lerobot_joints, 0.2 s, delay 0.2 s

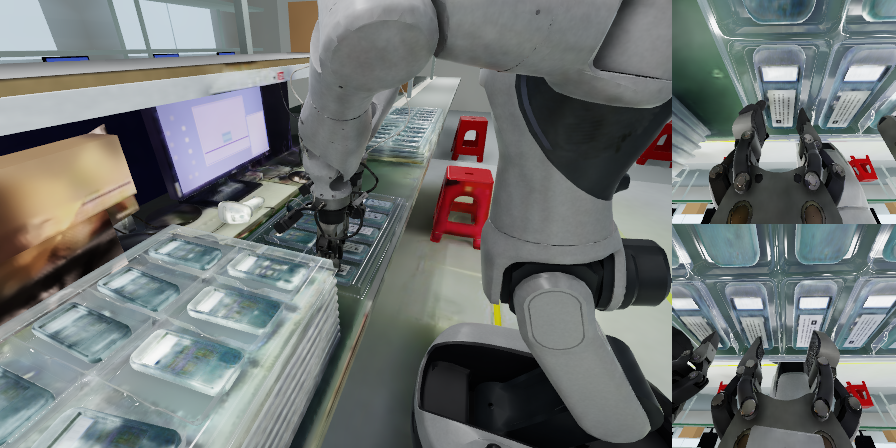R joints 22 -100 -46 -76 93 48 20, 378 43 55, 0 0 -100, -3 -100 0, 61. L joints -17 -56 44 -99 -50 40 -30, 368 188 31, 0 0 -100, -4 -100 0, 40. Camera 157 718 457, 31 -81 -50, -93 -36 0
{"right_j1.pos": 21.5, "right_j2.pos": -99.7, "right_j3.pos": -46.0, "right_j4.pos": -75.6, "right_j5.pos": 92.6, "right_j6.pos": 47.9, "right_j7.pos": 20.5, "right_grip.pos": 51, "left_j1.pos": -17.0, "left_j2.pos": -56.2, "left_j3.pos": 43.9, "left_j4.pos": -99.4, "left_j5.pos": -49.7, "left_j6.pos": 39.6, "left_j7.pos": -30.1, "left_grip.pos": 33}

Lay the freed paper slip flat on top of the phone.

{"right_j1.pos": 27.7, "right_j2.pos": -97.9, "right_j3.pos": -49.0, "right_j4.pos": -81.3, "right_j5.pos": 96.1, "right_j6.pos": 44.2, "right_j7.pos": 21.0, "right_grip.pos": 55, "left_j1.pos": -26.8, "left_j2.pos": -55.0, "left_j3.pos": 44.9, "left_j4.pos": -104.6, "left_j5.pos": -52.4, "left_j6.pos": 41.5, "left_j7.pos": -34.3, "left_grip.pos": 55}
